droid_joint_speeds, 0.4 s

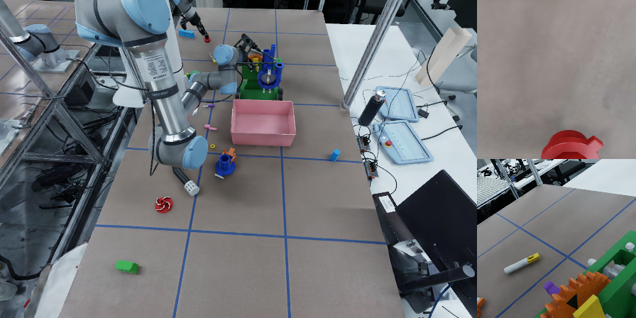R joints 27 -64 107 -35 96 42, 411 6 275, 34 76 -55, 73 -58 -36, 65. L joints 53 -37 -131 -96 -45 7, 92 600 71, 48 14 -87, -27 96 0, 29. Camera 420 -1132 1012, -3 57 -82, 100 5 0

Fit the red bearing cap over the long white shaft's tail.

[0.00, 0.00, 0.00, 0.00, 0.00, 0.00, 0.26, -0.01, 0.00, 0.01, -0.01, 0.00, 0.01, 1.00]
